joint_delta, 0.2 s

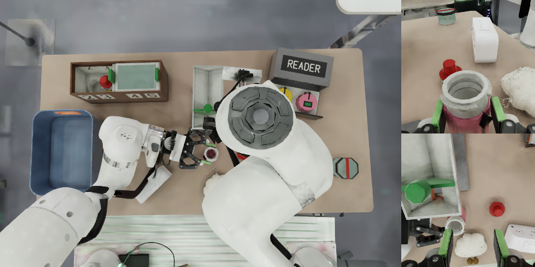R joints 31 8 5 -93 -4 104 44, 518 -72 256, 8 -2 -100, -13 -99 1, 44. L joints -21 24 0 -120 -86 106 145, 449 -23 59, -26 -93 -26, -96 27 0, 49. Camera 457 -1 845, 8 1 -100, -2 -100 -1

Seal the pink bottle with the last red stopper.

R500401498302472627553501 L500500500500500500500460
